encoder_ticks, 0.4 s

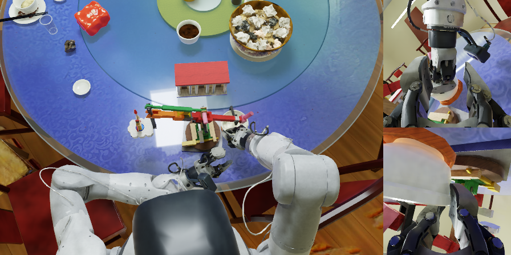R joints -126 93 83 -121 -149 10 36, 446 -141 80, 50 50 -71, -82 53 -21, 3. L joints 34 -63 15 -107 79 44 8, 335 -132 142, 43 -86 26, -58 -49 -65, 45. Camera 58 -22 1139, 36 1 -93, 1 -100 -1
612,3108,2989,668,352,2164,2452,3,2436,1332,2224,828,2950,2547,2136,45

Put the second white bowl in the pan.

612,3108,2990,670,352,2164,2452,18,2436,1332,2224,828,2950,2547,2136,46
